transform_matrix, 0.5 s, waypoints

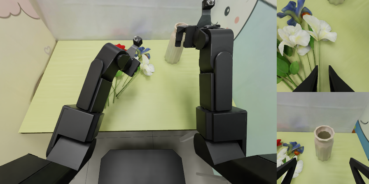R 650 -181 242, 87 3 -50, 3 -100 0, 99. L 579 41 123, 40 -35 -85, -64 -77 1, 19. Base. Camera 218 25 547, 49 -1 -87, -1 -100 0
right matrix: 0.496 0.034 0.868 0.650 0.021 -0.999 0.027 -0.181 0.868 0.004 -0.497 0.242; gripper: 0.099
left matrix: 0.655 -0.639 0.402 0.579 -0.538 -0.769 -0.345 0.041 0.530 0.009 -0.848 0.123; gripper: 0.019
base: 0.000 0.000 0.000

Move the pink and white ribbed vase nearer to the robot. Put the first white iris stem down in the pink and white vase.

right matrix: 0.490 0.045 0.871 0.726 0.022 -0.999 0.039 -0.180 0.871 0.000 -0.490 0.203
left matrix: 0.752 -0.612 0.247 0.623 -0.586 -0.791 -0.176 0.039 0.303 -0.012 -0.953 0.055; gripper: 0.020
